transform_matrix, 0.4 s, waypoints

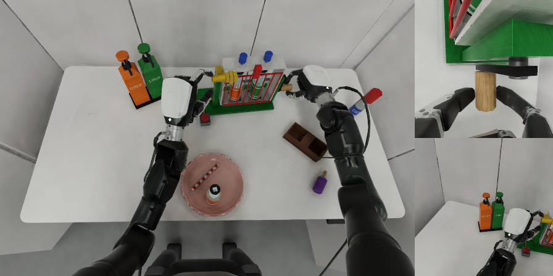R 624 -312 76, 30 29 -91, 94 8 34, 21, tips 6 129 182, 7 172 177, 0 118 110, -25 125 117, -49 124 113. L 531 -26 222, 67 -64 -37, 52 5 85, 35, tips 5 123 190, 4 175 185, 10 119 114, 34 124 118, 58 125 113. Camera 151 2 717, 40 -3 -92, -2 -100 3
right matrix: -0.173 0.938 0.301 0.624 0.954 0.083 0.289 -0.312 0.246 0.337 -0.909 0.076; gripper: 0.021; thumb: 0.006 0.129 0.182; index: 0.007 0.172 0.177; middle: 0.000 0.118 0.110; ring: -0.025 0.125 0.117; little: -0.049 0.124 0.113
left matrix: 0.529 0.518 0.673 0.531 0.766 0.051 -0.641 -0.026 -0.366 0.854 -0.370 0.222; gripper: 0.035; thumb: 0.005 0.123 0.190; index: 0.004 0.175 0.185; middle: 0.010 0.119 0.114; ring: 0.034 0.124 0.118; little: 0.058 0.125 0.113

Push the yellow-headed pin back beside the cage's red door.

right matrix: -0.171 0.938 0.301 0.624 0.954 0.081 0.288 -0.312 0.245 0.336 -0.909 0.076; gripper: 0.002; thumb: 0.006 0.128 0.182; index: 0.008 0.171 0.177
left matrix: 0.520 0.533 0.668 0.557 0.765 0.058 -0.642 -0.050 -0.380 0.844 -0.377 0.210; gripper: 0.042; thumb: 0.004 0.124 0.189; index: 0.004 0.174 0.185
